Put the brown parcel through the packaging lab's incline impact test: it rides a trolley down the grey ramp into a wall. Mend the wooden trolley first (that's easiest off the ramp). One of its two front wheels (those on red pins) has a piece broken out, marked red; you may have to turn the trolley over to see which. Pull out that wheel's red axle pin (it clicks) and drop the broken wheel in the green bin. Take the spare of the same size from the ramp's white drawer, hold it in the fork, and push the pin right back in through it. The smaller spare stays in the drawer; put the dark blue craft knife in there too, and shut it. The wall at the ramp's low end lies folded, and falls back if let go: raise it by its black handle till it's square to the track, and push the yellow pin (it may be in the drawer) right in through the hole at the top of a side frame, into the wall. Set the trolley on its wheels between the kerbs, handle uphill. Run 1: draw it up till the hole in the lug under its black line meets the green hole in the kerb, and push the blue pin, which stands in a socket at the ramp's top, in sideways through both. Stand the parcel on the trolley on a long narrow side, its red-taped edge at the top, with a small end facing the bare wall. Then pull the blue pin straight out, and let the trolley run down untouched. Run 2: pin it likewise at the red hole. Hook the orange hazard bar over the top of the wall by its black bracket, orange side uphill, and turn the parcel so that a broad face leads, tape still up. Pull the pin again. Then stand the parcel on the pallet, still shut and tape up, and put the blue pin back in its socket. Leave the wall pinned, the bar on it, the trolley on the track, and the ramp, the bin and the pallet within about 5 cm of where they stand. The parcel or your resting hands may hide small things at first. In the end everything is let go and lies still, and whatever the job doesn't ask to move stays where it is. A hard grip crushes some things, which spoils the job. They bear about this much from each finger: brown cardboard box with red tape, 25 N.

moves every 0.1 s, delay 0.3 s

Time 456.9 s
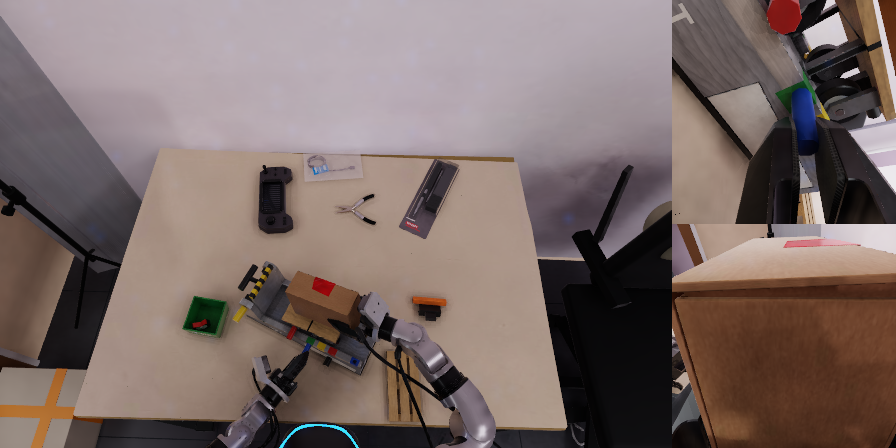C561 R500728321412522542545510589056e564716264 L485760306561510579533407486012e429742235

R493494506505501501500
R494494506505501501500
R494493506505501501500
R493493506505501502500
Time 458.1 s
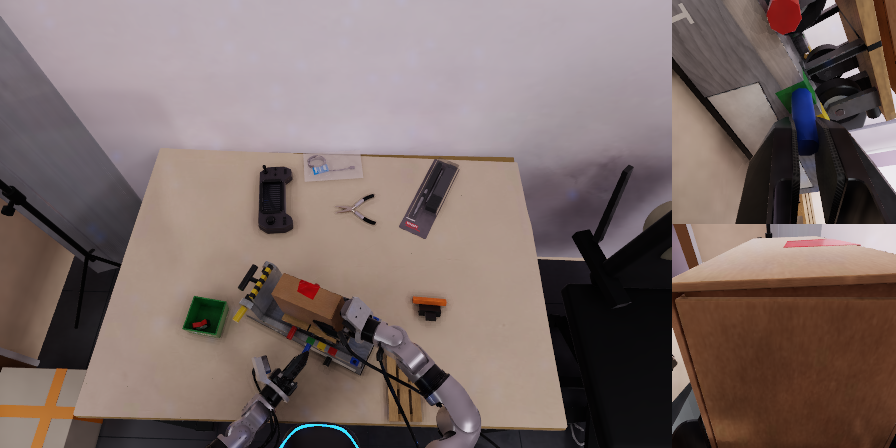C561 R493734322413520544546504589056e559721267 L485760306561510579533407486012e429742235

R500492503
R500495501
R500497501
hold
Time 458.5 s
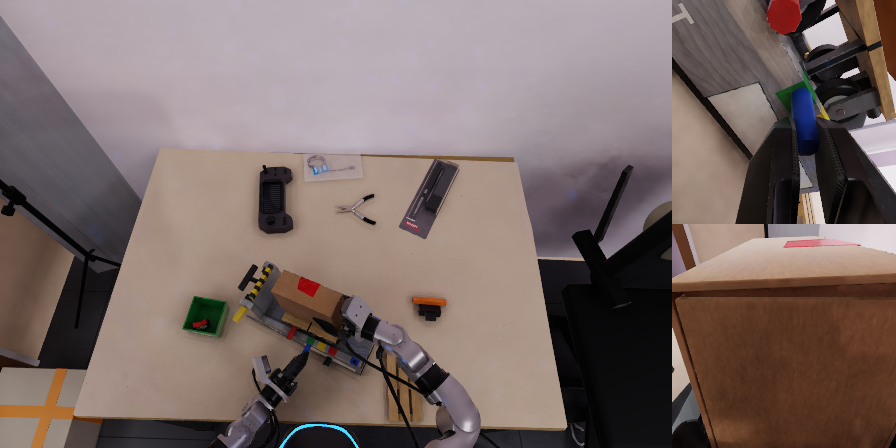C561 R493731323413518545546503589056e559721267 L485760306561510579533407486012e429742235

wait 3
R500503500
R500506500
R500509500
R501510499
R501510499
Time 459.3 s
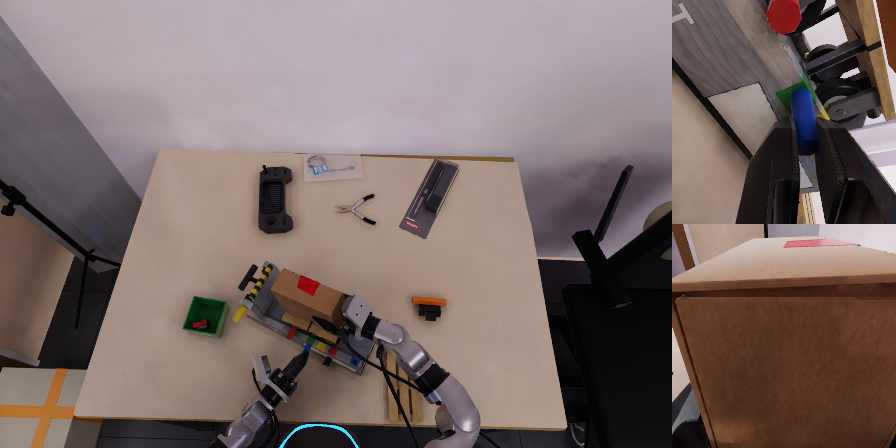C561 R493730324412517545546502589056e559721267 L485760306561510579533407486012e429742235

R501511499
R501511499
R501511499
R502511498
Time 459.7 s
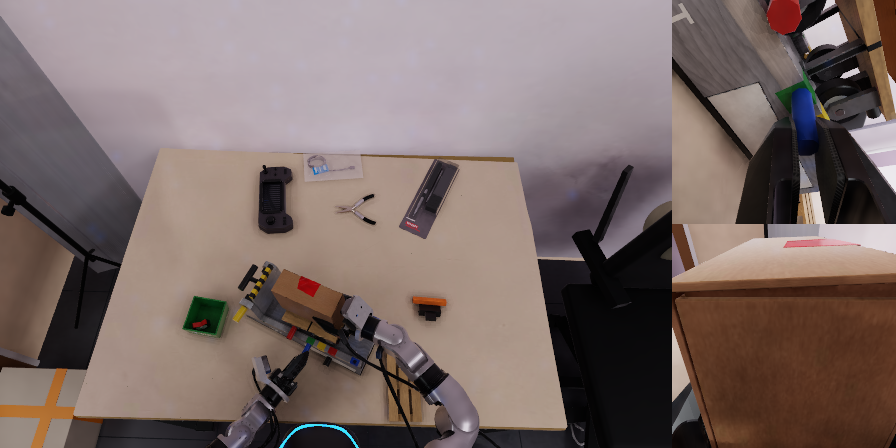C561 R493732324412517545546501589056e559722267 L485760306561510579533407486012e429742235

R502512498
R502512498
R501509499
R501507499
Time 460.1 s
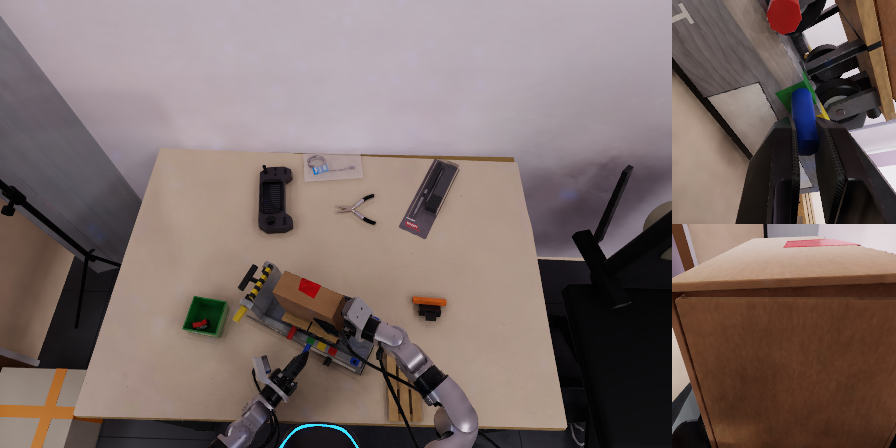C561 R493735324413517545546501589056e559723266 L485760306561510579533407486012e429742235

R501507499
R501507498
R501507498
R501507499
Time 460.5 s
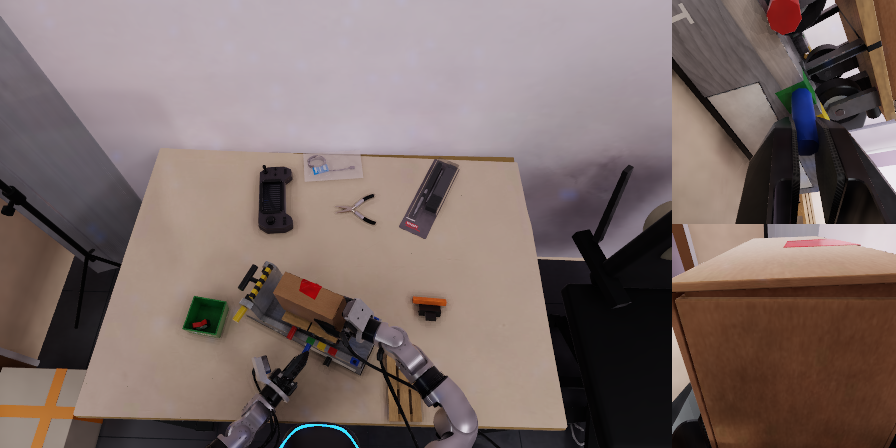C561 R493735324412515545546501589056e559724266 L485760306561510579533407486012e429742235

R500507498
R501507498
R500500500500500500500
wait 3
R500501500500500500523
R500500500500500500523
R500497501501500501516
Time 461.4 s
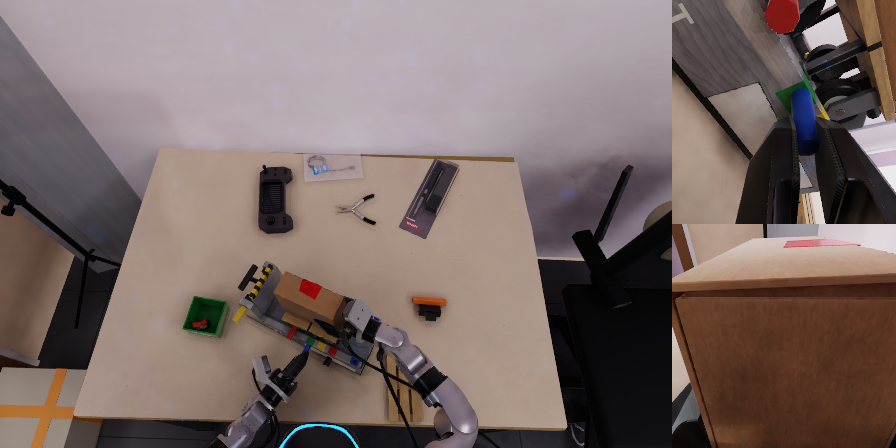C561 R493735324412515546546500589056e559724266 L485760306561510579533407486012e429742235

R499494501
R499494501
R499494501
R499496501
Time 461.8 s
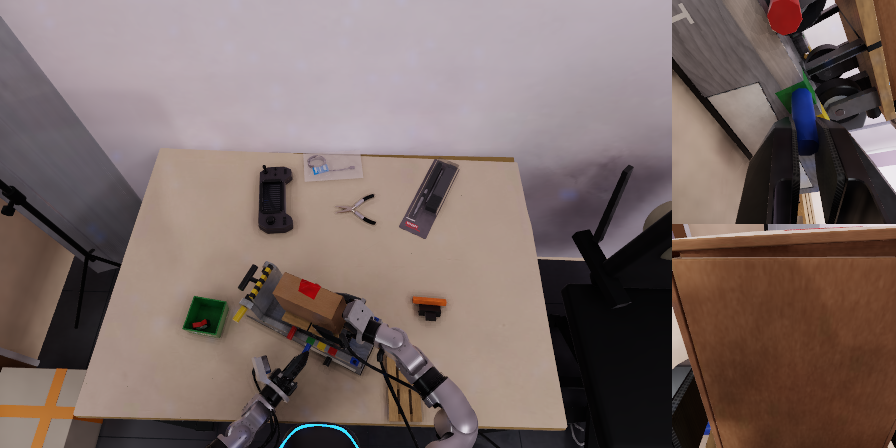C561 R493737323412517545546502589079e559724266 L485760306561510579533407486012e429742235

R511496495
R521496491
R525495488
R513495490
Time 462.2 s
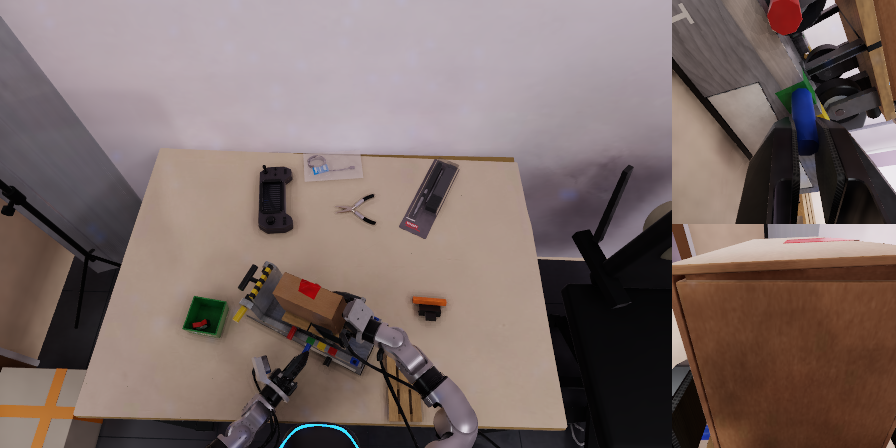C561 R494736323412516545546501589079e559724265 L485760306561510579533407486012e429742235

R510496492
R511497493
R514498493
R511498494
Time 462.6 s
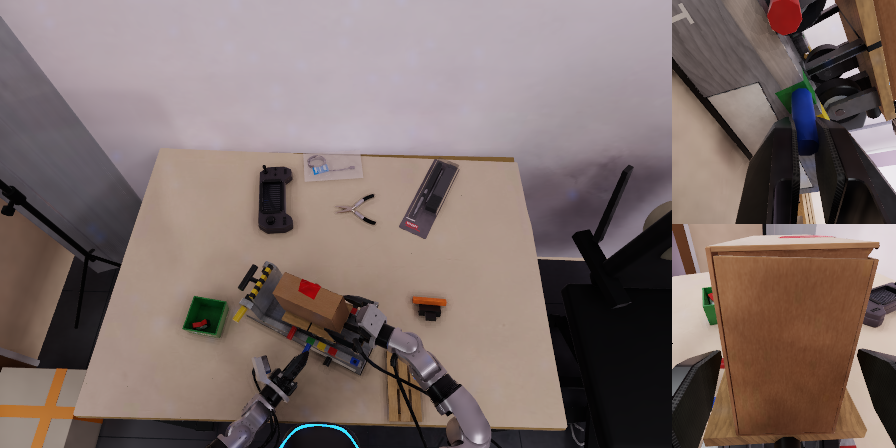C561 R500735321413516546546499589079e564722261 L485760306561510579533407486012e429742235

R509498494
R508499495
R508499495
R508499496
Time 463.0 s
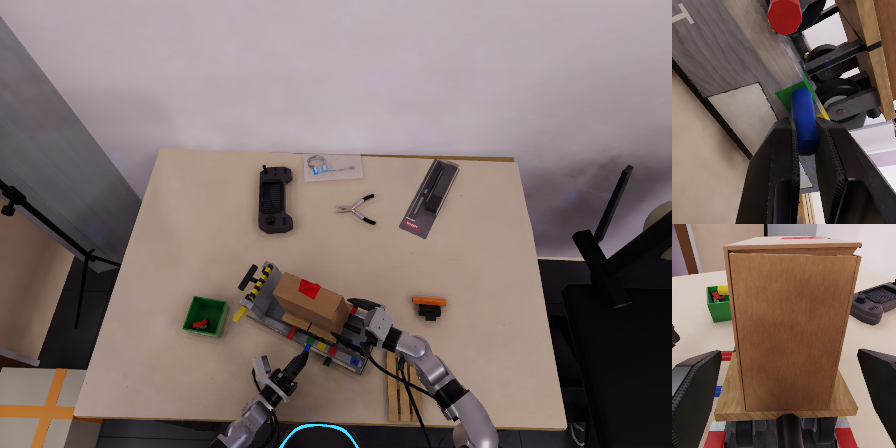C561 R504734318412516546546499589079e566721259 L485760306561510579533407486012e429742235

R507499497
R505500498
R503501498
R502502499
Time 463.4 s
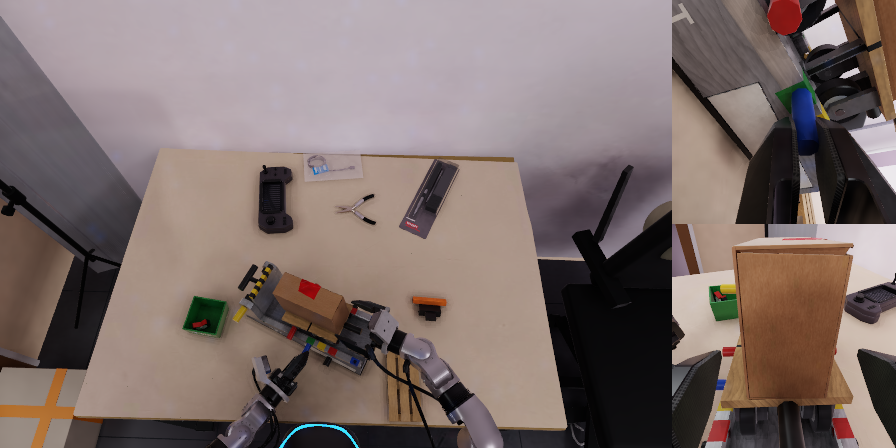C561 R506733317412516545546499589079e568720257 L485760306561510579533407486012e429742235

R502501499
R502501499
R502501499
R502501500
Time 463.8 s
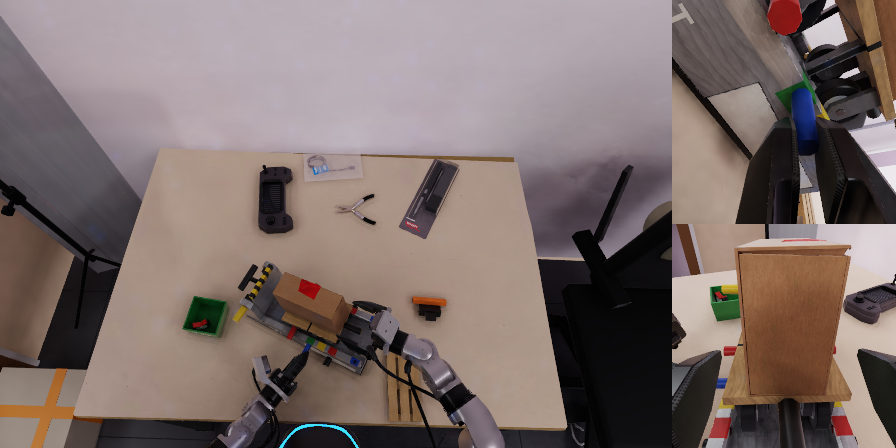C561 R507733317412516545546499589079e568720257 L485760306561510579533407486012e429742235

hold
hold
hold
L497500492
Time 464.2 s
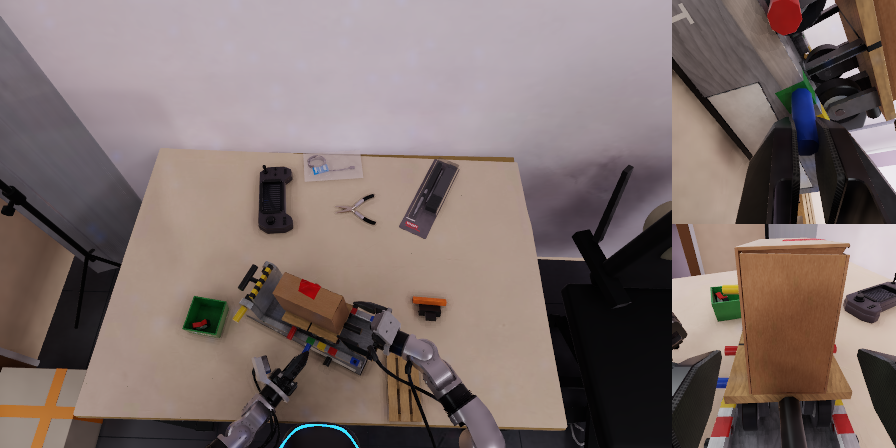C561 R507733317412515545546500589079e568720256 L485760306561510579533407486012e429742235

L494501485
L493500485
L494500487
L495500489e501499485
L496500489e502500484
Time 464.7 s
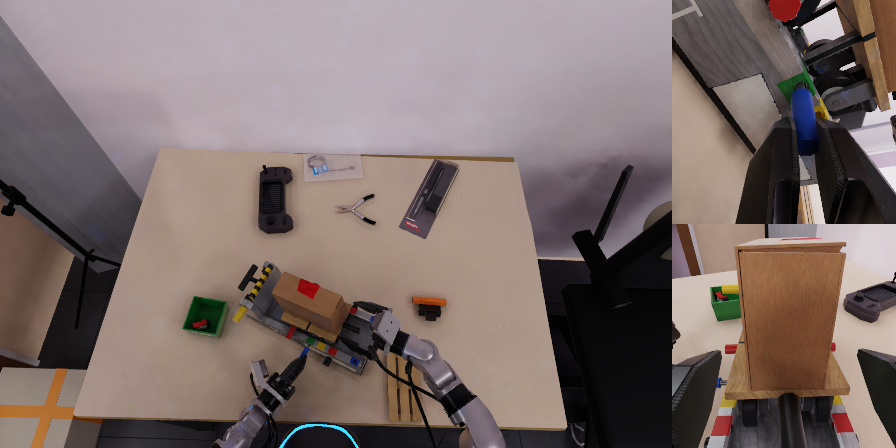C561 R507733317412516545546500589079e569720256 L483760303561509579532406487012e429741232

L496499491
L498499491
L500499490
L500500489
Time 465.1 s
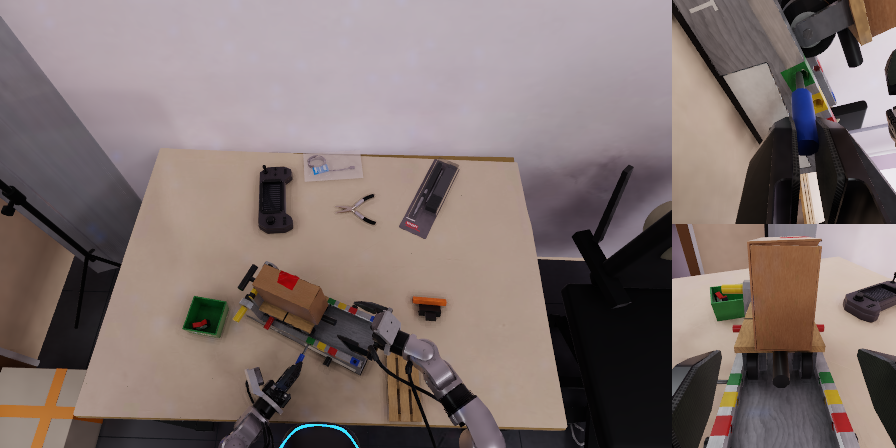C561 R507733317412516545546500589079e569720256 L481760300559510580532406487012e428740228

L500500491e503500490
L502500494e504502492
L503499496
L504500497
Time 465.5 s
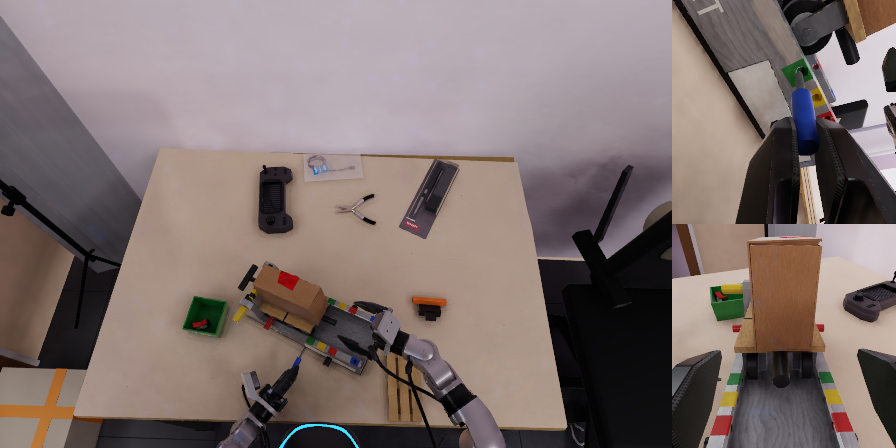C561 R507733317412516545546500589079e569720256 L479760297559510580533406487012e427739226

L504501496
L504501496
L503501497
L502501498
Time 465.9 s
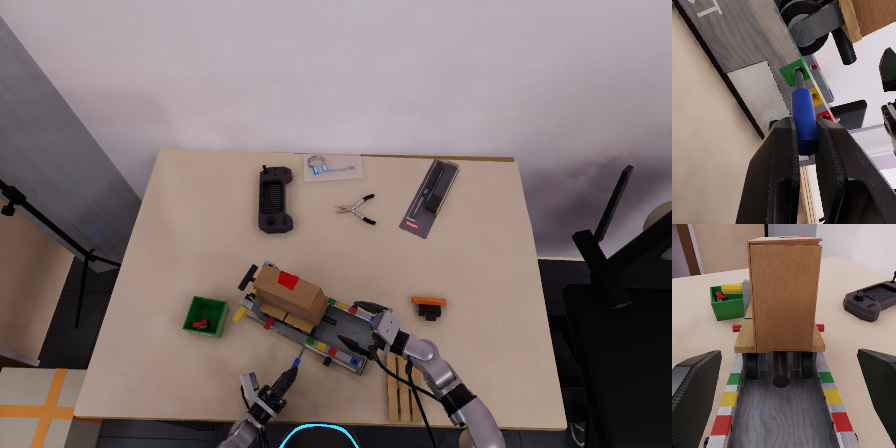C561 R507733317412516545546500589079e569720256 L479760297560509580533407486012e428739224

L501501499
hold
hold
R497514500497500495494 L508499493503500506490
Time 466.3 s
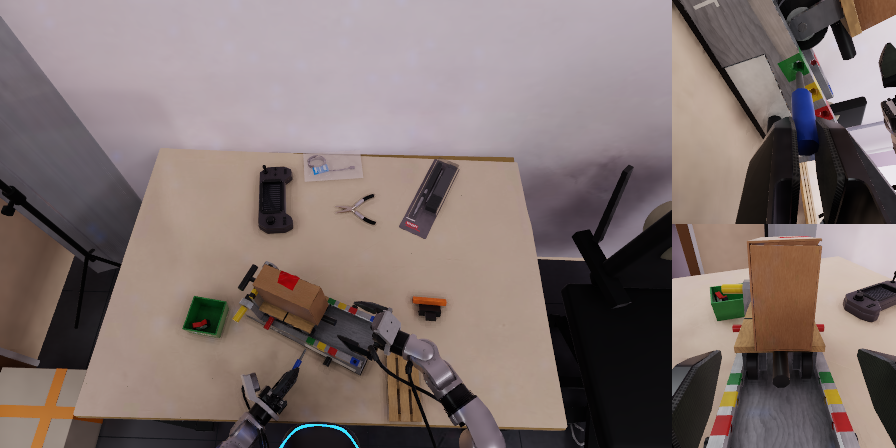C561 R507733317412516545546500589079e568720256 L480760296561509579533406486012e428739223

R495527501495501490494 L516497486506500513490
R493536502493501486488 L521494483509500517490
R493534501494500486488 L520492485509500516490
R495528501495500489488 L516494489507500512490
R497518500497500493488 L514495490506500511490
R498508500499500497488 L513496492505500510490
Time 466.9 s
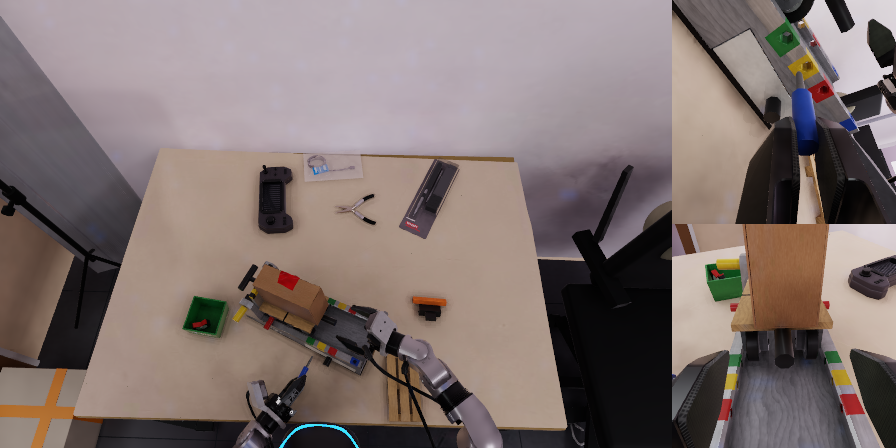C561 R506741317415527545547502588067e567720258 L484760292559513580545413481012e430740221

R499502500501499498488 L513496492505500509490
R498500500501499499488 L510497494504500506490
R498500500501499499488 L508498499502500503490
R498500500501499499488 L506498503
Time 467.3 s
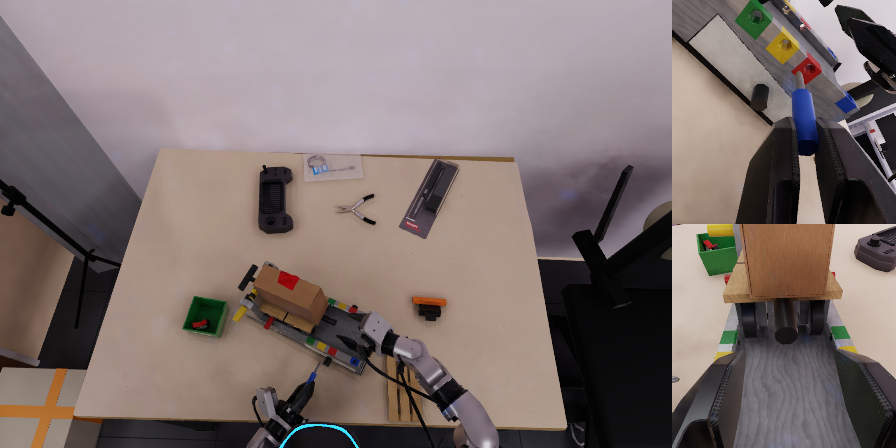C561 R506746317417534544548503588049e566721259 L489758289557515581556421475012e432741219

R498500500501499499492 L506499505
L506500505500501501490
L506500505
L504502502
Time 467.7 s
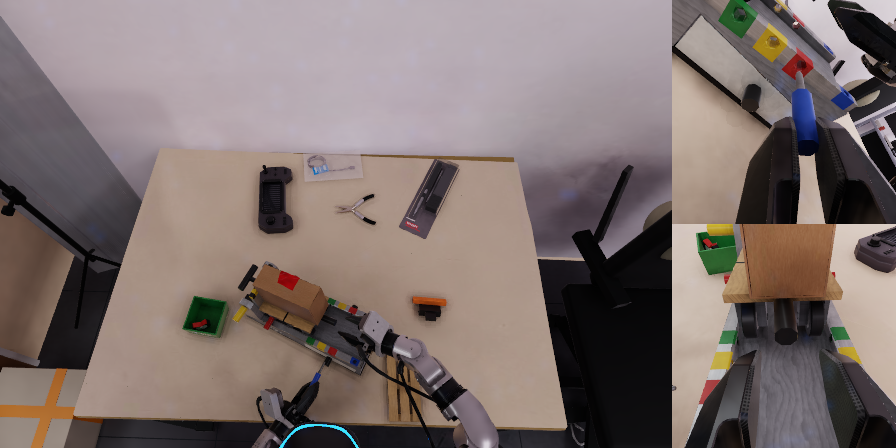C561 R506746317417535544547502588033e566721259 L491757289556515581560425472012e434742219

L503502500
L502502499
hold
hold
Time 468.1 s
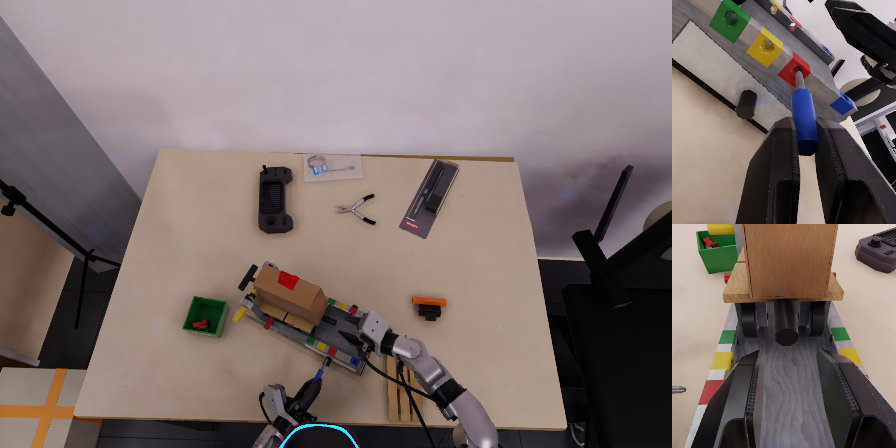C561 R505746317417535543547502588031e566721260 L492757291557515581560425472012e434744221

hold
hold
hold
hold
hold
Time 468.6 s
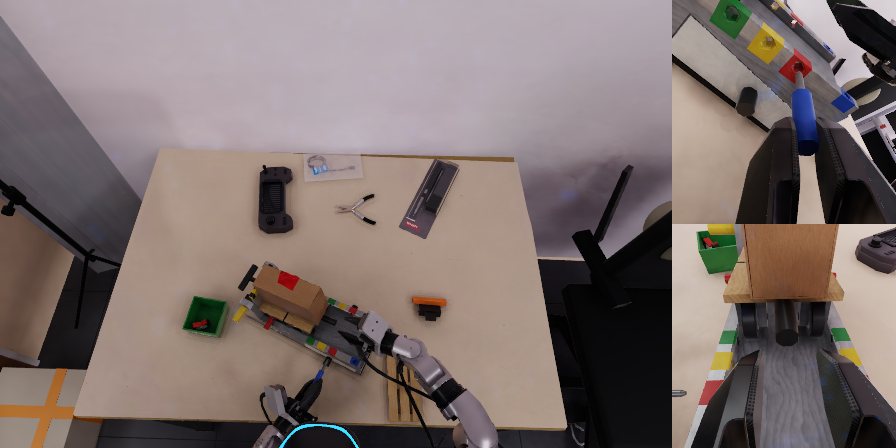C561 R505746317417535543547502588031e566721260 L492757290557515581560425472012e434744221

R488504505
R476508510501499500500
R475510511
R485510510
R493507507
R494505505
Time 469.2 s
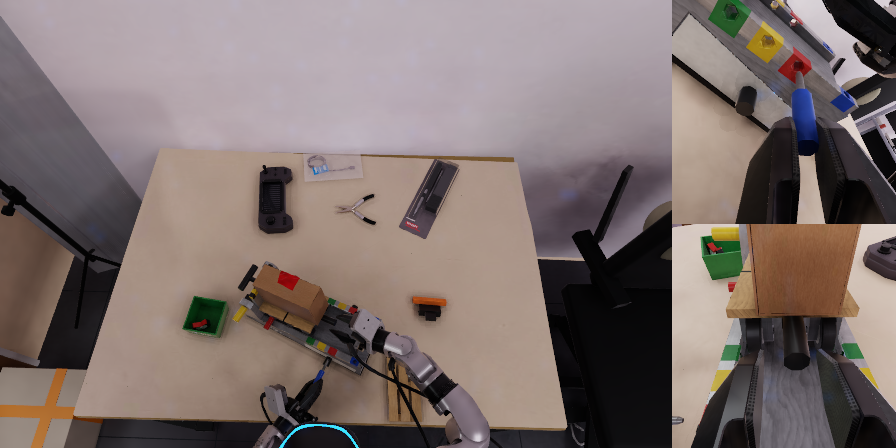C561 R499747319416534542545502589031e563723263 L493757290557515581560425472012e434744221

R497503503
R498501502
R500500501501501500495
R499500500501500500495
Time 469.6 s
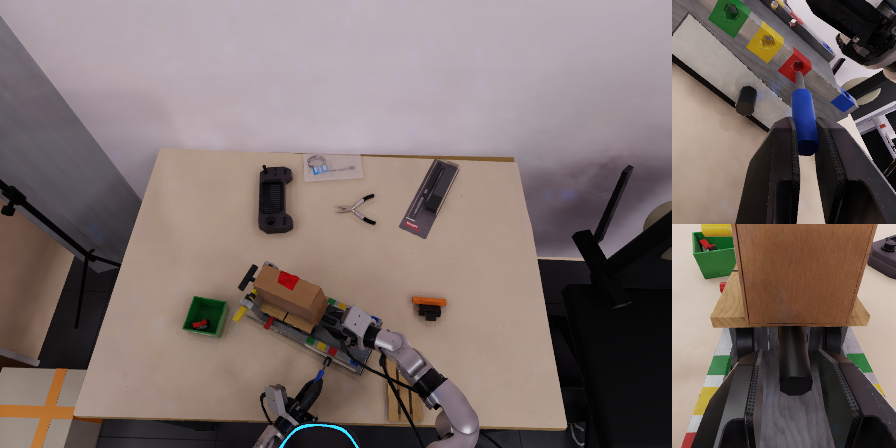C561 R496750321416535542546501589031e559724265 L493757290557515581560425472012e434744221

R499499499500500501494
R499499499500500501494
R499499499500500501494
R499500499500500500494
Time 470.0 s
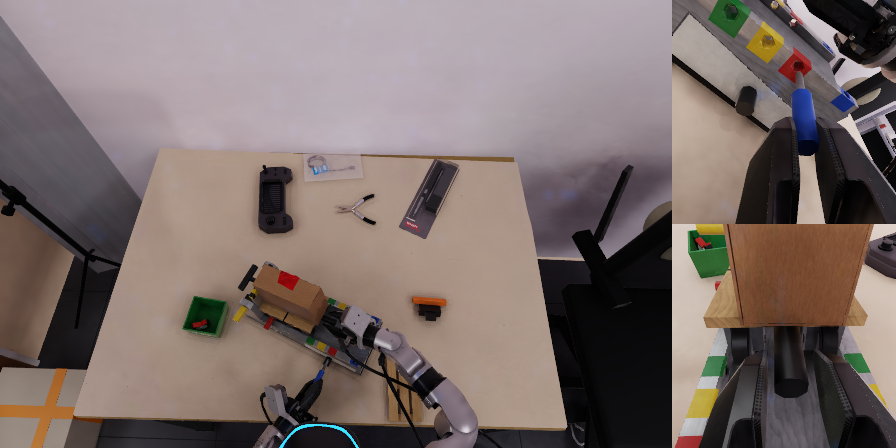C561 R496750322417535543546501589026e559725266 L493757290557515581560425472012e434744221

R500500499500500500494
R500500500500500500494
R500501500500500500494
R501501500500500500495
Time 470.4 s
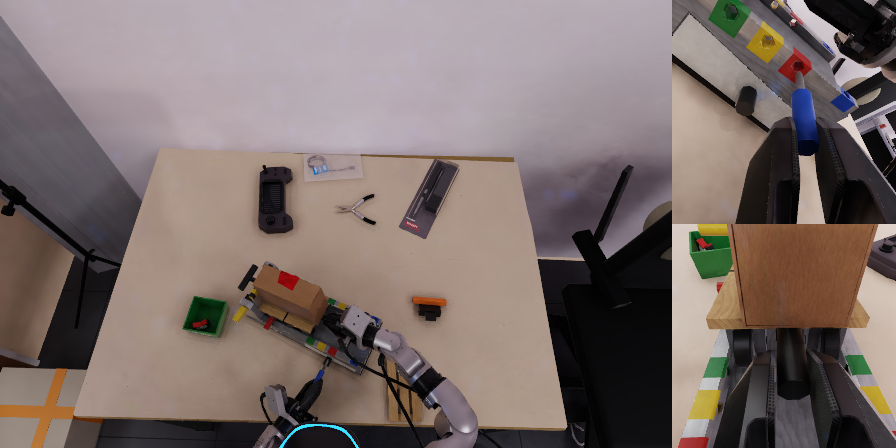C561 R496750321417535543546500589017e559725266 L493757290557515581560425472012e434744221

R501501500500500500495
R500500500500500500495
R507499498500500500507
R513498495
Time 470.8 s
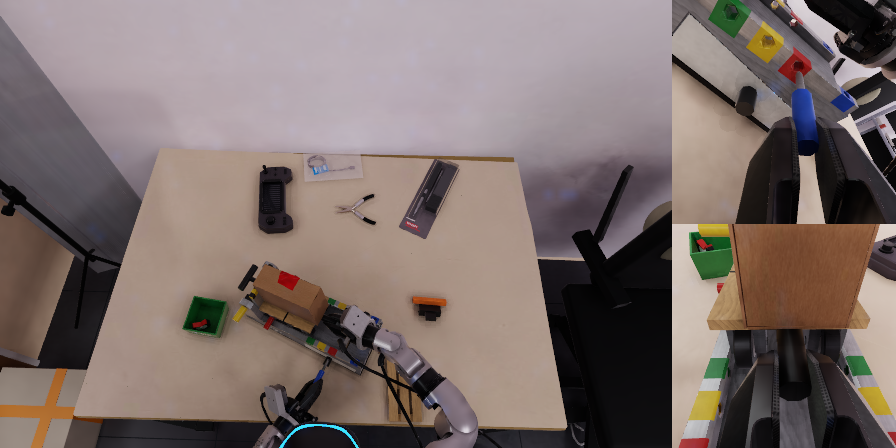C561 R496750321417534543546500589015e559725265 L493757290557515581560425472012e434744221

R522496491
R526495489
R530494487
R532493486
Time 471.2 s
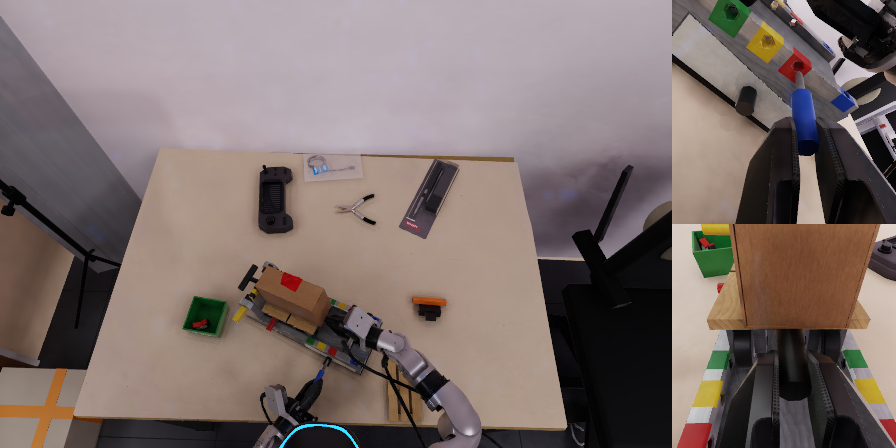C561 R498749320416534543545500589015e561724264 L493757290557515581560425472012e434744221

R533493486
R530493487
R521495491
R517496493
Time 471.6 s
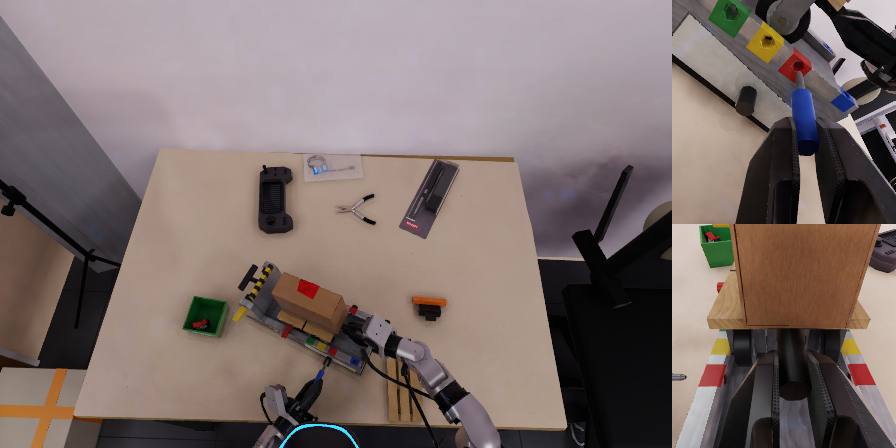C561 R509747315416534543545499589015e568721257 L493757290557515581560425472012e434744221

R516496493
R517496494
R514496495
R510497497
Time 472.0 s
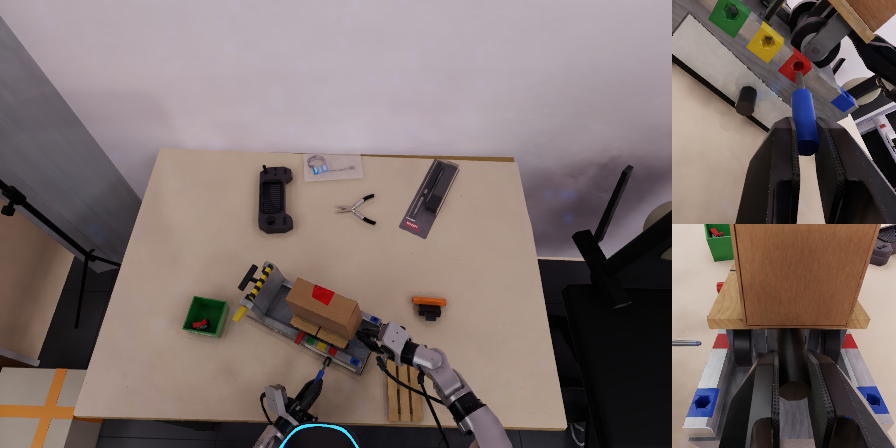C561 R516746311416534543545499589015e571718252 L493757290557515581560425472012e434744221

R509497498
R508497498
R510497497
R510497497
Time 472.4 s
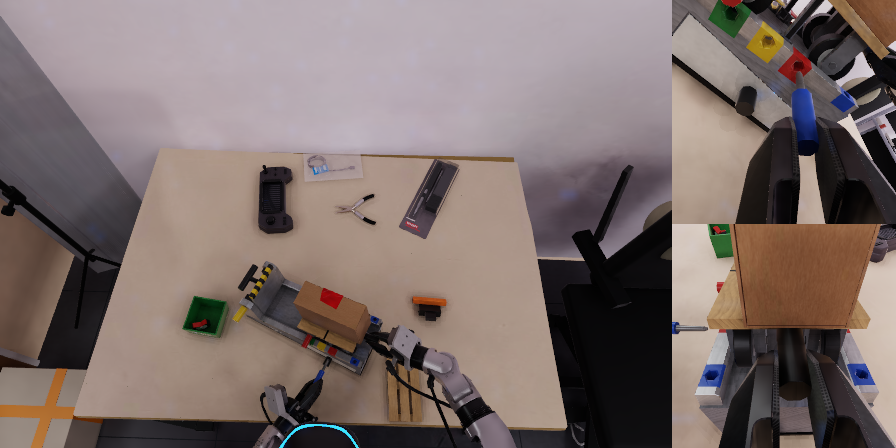C561 R520745309416535543545500589015e573715249 L493757290557515581560425472012e434744221

R509497497
R506498499
R504498500
R502498501
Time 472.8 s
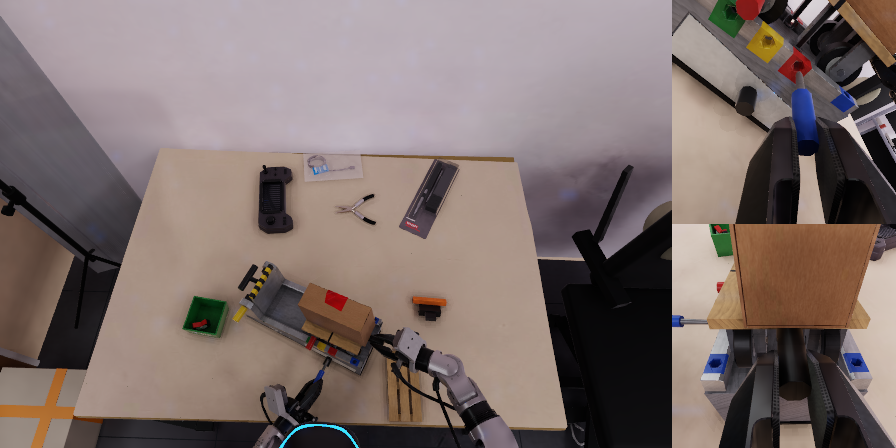C561 R523744308416535543546500589015e574714247 L493757290557515581560425472012e434744221

R502498501
R502499501
R502499501
R502499501
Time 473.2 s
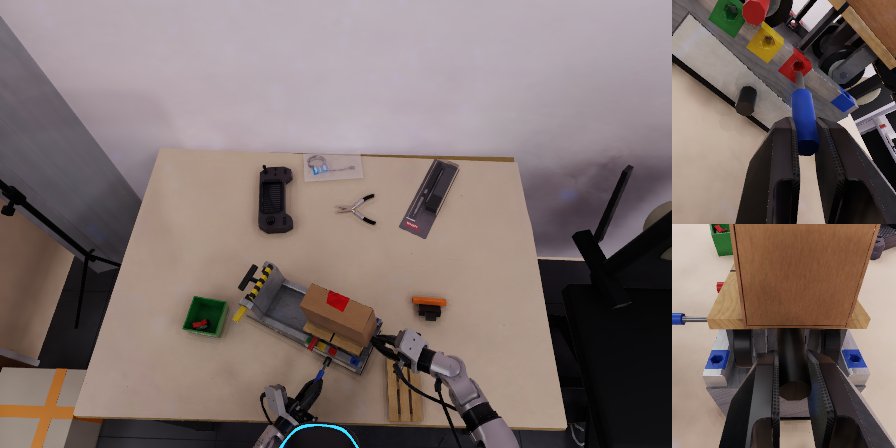C561 R524744308416535543546500589015e574714247 L493757290557515581560425472012e434744221

R502499501
R501499501
hold
hold
hold
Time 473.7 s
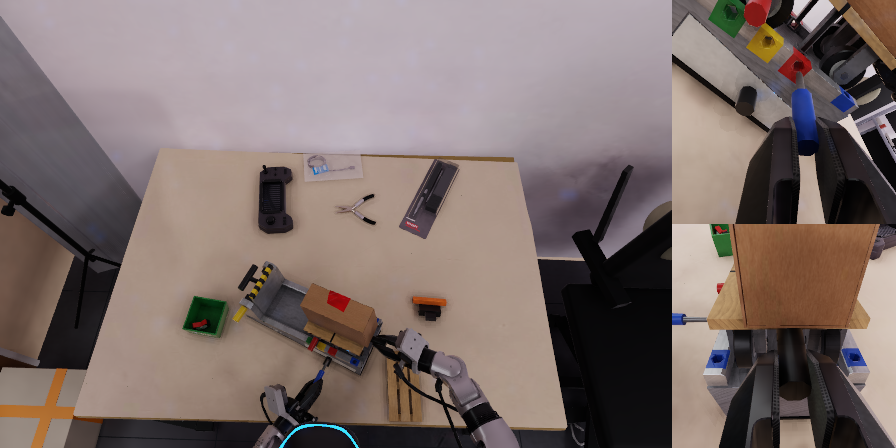C561 R524744308416534543546501589015e574714247 L493757290557515581560425472012e435744221

L501500501
L503501502500499500490
L502501502
L502502500
L501501501
L502501503
L503500504
